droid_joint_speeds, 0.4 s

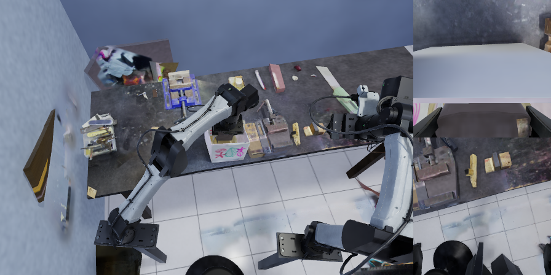R joints -13 77 99 -85 -7 -10, 275 -350 311, 48 3 -88, 0 -100 -3, 98. L joints -44 142 145 -88 -8 -51, 368 -12 110, 15 5 -99, 12 -99 -3, 64. Camera -142 26 927, 51 3 -86, 7 -100 0

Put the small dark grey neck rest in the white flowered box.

[0.00, 0.00, 0.00, 0.00, 0.00, 0.00, 0.00, 0.00, -0.02, -0.02, 0.01, 0.00, 0.00, 0.77]
